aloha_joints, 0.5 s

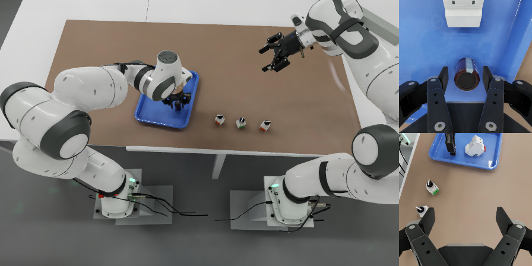R joints 19 -18 -15 -130 42 108 -103, 441 -214 267, -5 70 -71, 100 7 -1, 88. L joints -30 -9 -11 -146 -3 138 -39, 356 138 35, 0 -2 -100, 7 -100 2, 50. Camera -202 12 1022, 39 1 -92, 4 -100 0
[-0.519, -0.155, -0.197, -2.546, -0.052, 2.409, -0.682, 0.57, 0.331, -0.321, -0.261, -2.264, 0.729, 1.878, -1.791, 1.00]

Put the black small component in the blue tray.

[-0.512, -0.239, -0.196, -2.518, -0.068, 2.298, -0.663, 0.64, 0.331, -0.321, -0.261, -2.264, 0.729, 1.878, -1.791, 1.00]
